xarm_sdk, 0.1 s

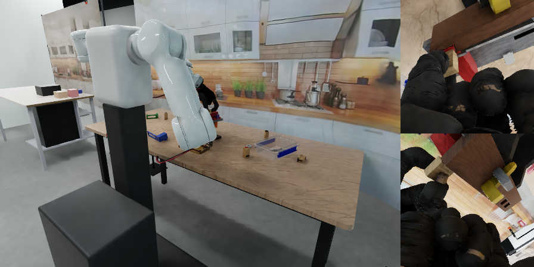R 378 -51 161, 73 36 -59, -44 -42 -80, 68, tips -30 -111 196, -30 -195 196, 6 -121 123, 17 -127 123, 27 -118 106. L 430 -110 191, -16 -24 -96, 95 -30 -8, 8, tips 5 125 192, -6 149 196, 3 115 136, 20 117 137, 34 114 113. Camera -528 -766 485, 75 57 -34, 60 -80 0
right.set_servo_cartesian([378.2, -51.3, 160.5, -126.5, -8.5, -57.6])
right.set_gripper_position(616)
right.move_thumb(-30.3, -110.7, 196.0)
right.move_index(-29.9, -194.7, 195.6)
right.move_middle(5.6, -121.1, 123.5)
right.move_ring(17.4, -126.6, 123.3)
right.move_little(27.3, -118.5, 105.6)
left.set_servo_cartesian([430.5, -110.0, 190.7, -175.2, 15.7, 73.8])
left.set_gripper_position(68)
left.move_thumb(4.6, 125.1, 192.2)
left.move_index(-6.4, 148.8, 195.9)
left.move_middle(3.2, 114.8, 136.1)
left.move_ring(20.3, 117.0, 137.0)
left.move_little(33.5, 113.8, 112.7)

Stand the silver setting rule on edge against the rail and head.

right.set_servo_cartesian([378.1, -51.2, 160.6, -126.5, -8.5, -57.6])
right.set_gripper_position(632)
right.move_thumb(-29.8, -111.1, 196.0)
right.move_index(-29.4, -194.2, 195.7)
left.set_servo_cartesian([430.6, -108.6, 192.2, -175.0, 15.7, 73.9])
left.set_gripper_position(0)
left.move_thumb(3.8, 125.0, 192.4)
left.move_index(-6.7, 149.4, 196.2)
left.move_middle(3.1, 114.8, 136.0)
left.move_little(33.5, 113.8, 112.6)
